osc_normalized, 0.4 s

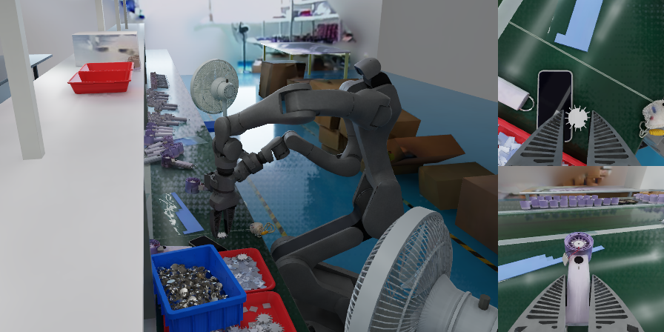R 424 -212 69, 84 -1 -54, -1 -100 0, 42. L 369 176 57, 8 -10 -99, -77 -64 1, 43. Base. Camera 285 1575 816, -1 -94 -34, -100 1 0

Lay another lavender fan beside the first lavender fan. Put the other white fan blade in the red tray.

[0.291, -0.607, -0.035, 0.002, 0.000, -0.126, 0.40, -0.109, 0.565, 0.007, 0.000, 0.002, 0.004, 0.39, 0.000, 0.000, 0.000]
